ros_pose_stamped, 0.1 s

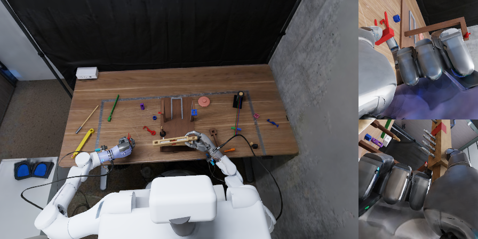R 377 -48 180, -4 100 3, -100 -4 2, 26, tips -60 -149 236, -58 -184 236, -27 -148 136, -6 -149 133, 15 -156 127. L 439 288 79, 92 -8 -39, 2 -97 25, 7, tips -48 164 224, -49 179 226, -23 156 128, -4 159 124, 14 165 116. Camera -113 17 1304, 48 -2 -87, -4 -100 0
right_pose: {position: {x: 0.3772, y: -0.0478, z: 0.1803}, orientation: {x: -0.498, y: 0.488, z: 0.524, w: 0.490}}
right_gripper: {position: 0.0262}
right_thumb: {thumb_x: -0.0600, thumb_y: -0.1486, thumb_z: 0.2356}
right_index: {index_x: -0.0581, index_y: -0.1836, index_z: 0.2361}
right_middle: {middle_x: -0.0271, middle_y: -0.1483, middle_z: 0.1365}
right_ring: {ring_x: -0.0058, ring_y: -0.1494, ring_z: 0.1334}
right_little: {little_x: 0.0151, little_y: -0.1558, little_z: 0.1274}
left_pose: {position: {x: 0.4388, y: 0.2882, z: 0.0785}, orientation: {x: 0.830, y: 0.076, z: 0.543, w: 0.100}}
left_gripper: {position: 0.0070}
left_thumb: {thumb_x: -0.0483, thumb_y: 0.1640, thumb_z: 0.2242}
left_index: {index_x: -0.0493, index_y: 0.1795, index_z: 0.2257}
left_middle: {middle_x: -0.0229, middle_y: 0.1564, middle_z: 0.1282}
left_ring: {ring_x: -0.0045, ring_y: 0.1587, ring_z: 0.1236}
left_little: {little_x: 0.0136, little_y: 0.1651, little_z: 0.1162}

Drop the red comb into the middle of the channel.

right_pose: {position: {x: 0.3580, y: -0.0361, z: 0.1667}, orientation: {x: -0.454, y: 0.507, z: 0.488, w: 0.546}}
right_gripper: {position: 0.0000}
right_thumb: {thumb_x: -0.0601, thumb_y: -0.1481, thumb_z: 0.2358}
right_index: {index_x: -0.0580, index_y: -0.1835, index_z: 0.2361}
left_pose: {position: {x: 0.4271, y: 0.2671, z: 0.1016}, orientation: {x: 0.830, y: 0.135, z: 0.520, w: 0.149}}
left_gripper: {position: 0.0000}
